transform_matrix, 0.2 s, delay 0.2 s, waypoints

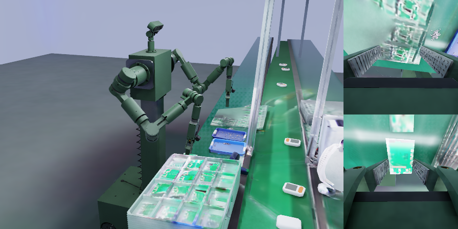R 414 -330 57, -15 -1 -99, 6 -100 0, 56. L 498 416 136, 0 0 -100, 17 -99 0, 85. Base. Head 0 36. Camera 881 -1900 901, -32 88 -34, 94 34 0
right matrix: 0.987 0.062 -0.151 0.414 0.061 -0.998 -0.009 -0.330 -0.151 -0.001 -0.989 0.057; gripper: 0.056
left matrix: 0.986 0.169 -0.004 0.498 0.169 -0.986 0.000 0.416 -0.004 -0.001 -1.000 0.136; gripper: 0.085
base: 0.000 0.000 0.000
head: 0.000 0.620

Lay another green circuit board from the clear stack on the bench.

right matrix: 0.986 0.063 -0.152 0.413 0.062 -0.998 -0.011 -0.331 -0.153 0.001 -0.988 0.020; gripper: 0.051
left matrix: 0.986 0.167 -0.005 0.498 0.167 -0.986 0.000 0.416 -0.005 -0.001 -1.000 0.135
base: 0.000 0.000 -0.001
